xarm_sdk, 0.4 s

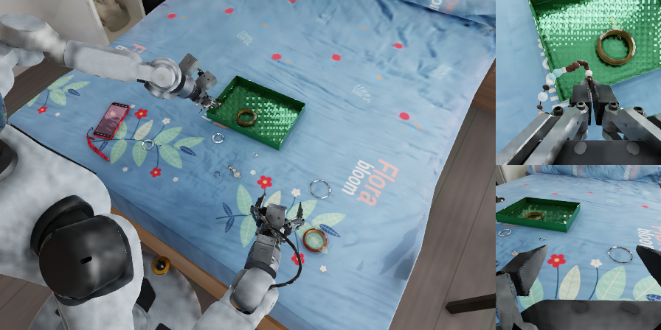R 414 -327 149, 92 27 -28, 29 -96 2, 98. L 629 68 96, 55 -15 -82, -25 -97 0, 7. Camera -16 -500 1011, 45 30 -84, 56 -83 0
right.set_servo_cartesian([413.8, -327.2, 149.4, 176.3, -73.7, 20.5])
right.set_gripper_position(850)
left.set_servo_cartesian([628.9, 67.9, 96.0, 179.8, -34.8, -14.5])
left.set_gripper_position(58)

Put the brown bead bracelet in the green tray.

left.set_servo_cartesian([734.8, 32.2, 78.6, 179.7, -35.0, -11.8])
left.set_gripper_position(0)
